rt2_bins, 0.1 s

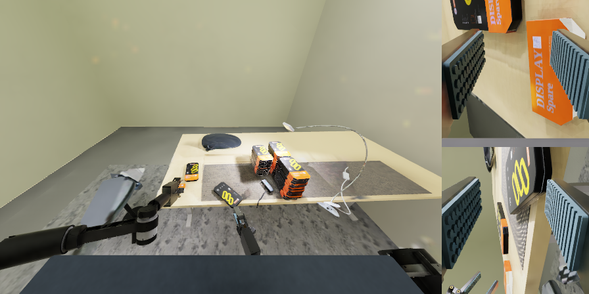R 435 -80 41, 95 24 -19, -18 -4 -98, 42. L 591 250 69, 79 0 -62, -62 0 -79, 43. Base. Camera 103 0 705, 81 0 -58, 0 -100 0

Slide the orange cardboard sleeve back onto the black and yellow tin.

0 129 128 123 129 123 128 122 136 133 127 129 128 131 110 128 128 128
